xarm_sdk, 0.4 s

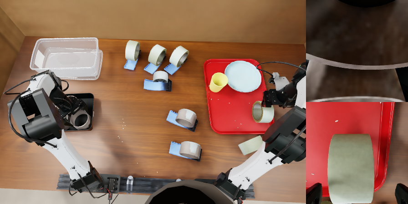R 344 -479 122, 5 -3 -100, 3 -100 3, 72. L 266 361 49, -29 -33 -90, 76 -65 -1, 80. Camera 0 13 908, 39 2 -92, 5 -100 0
right.set_servo_cartesian([344.1, -479.1, 122.1, 178.1, -2.5, 1.7])
right.set_gripper_position(658)
left.set_servo_cartesian([265.8, 361.4, 49.0, -179.5, 26.0, 50.0])
left.set_gripper_position(729)

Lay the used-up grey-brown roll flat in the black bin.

right.set_servo_cartesian([336.3, -472.6, 107.0, 179.8, 0.0, 1.7])
right.set_gripper_position(665)
left.set_servo_cartesian([267.9, 363.2, 48.1, -179.7, 25.3, 49.6])
left.set_gripper_position(359)
